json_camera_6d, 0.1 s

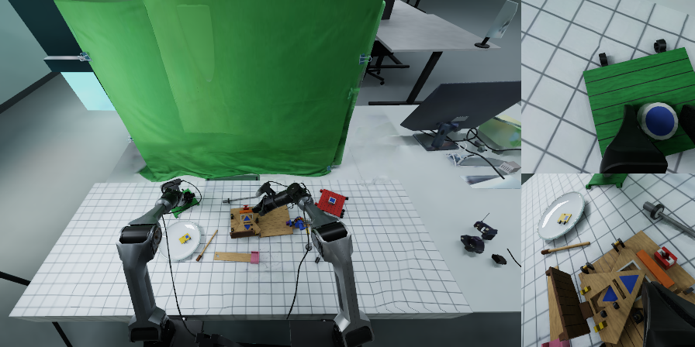R -25 162 949, -76 40 52, 37 -40 84, 0. L -386 135 1041, -19 21 96, 92 -31 25, 51. Camera 899, -1 -65 -76
{"right": {"position": [-0.025, 0.162, 0.949], "rotation": [-0.539, -0.828, -0.156, 0.366, -0.397, 0.842], "gripper": 0.000}, "left": {"position": [-0.386, 0.135, 1.041], "rotation": [-0.349, -0.927, 0.136, 0.917, -0.308, 0.253], "gripper": 0.051}}

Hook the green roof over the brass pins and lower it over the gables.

{"right": {"position": [-0.024, 0.162, 0.949], "rotation": [-0.539, -0.828, -0.156, 0.366, -0.397, 0.842], "gripper": 0.000}, "left": {"position": [-0.386, 0.135, 1.041], "rotation": [-0.349, -0.927, 0.135, 0.917, -0.309, 0.253], "gripper": 0.050}}
